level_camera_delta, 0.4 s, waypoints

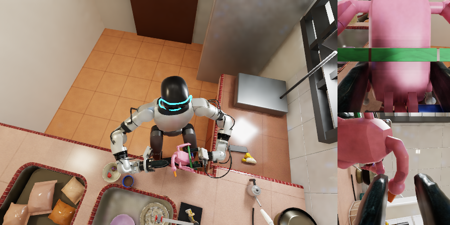R -13 835 123, 98 -18 9, -18 -98 -1, 26. L 99 914 156, -99 14 -9, -8 11 99, 62. Camera 1127, 0 90 43, 100 0 0

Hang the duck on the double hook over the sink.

R529493506498499498501 L500500500500500500460
